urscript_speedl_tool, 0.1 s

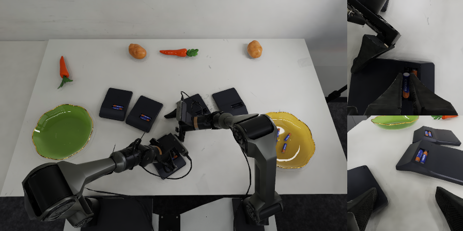R -27 835 315, -90 44 4, 6 3 100, 94. L -5 813 192, 43 88 21, 60 -10 -80, 9. Camera 857, 0 91 41, 100 0 0

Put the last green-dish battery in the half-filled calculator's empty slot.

speedl(in_tool([0.000, 0.000, 0.000, 0.00, 0.00, 0.00]), a=5) # right
rq_move(16) # right
speedl(in_tool([0.006, 0.007, -0.005, 0.00, 0.00, 0.00]), a=5) # left
rq_move(255) # left
